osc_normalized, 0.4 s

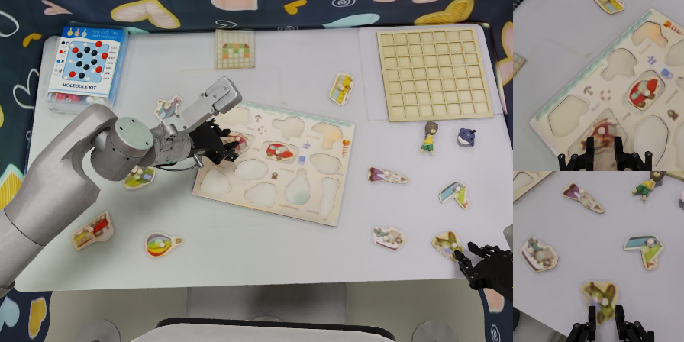R 209 -361 46, 57 31 -76, 49 -87 1, 22. L 425 81 52, 35 -54 -77, -83 -55 0, 23. Camera 135 13 839, 28 1 -96, 1 -100 -1

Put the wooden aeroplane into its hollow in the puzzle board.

[0.010, 0.007, -0.034, 0.002, 0.005, -0.005, 0.37, 0.017, -0.014, -0.033, 0.000, 0.000, 0.000, 0.36]
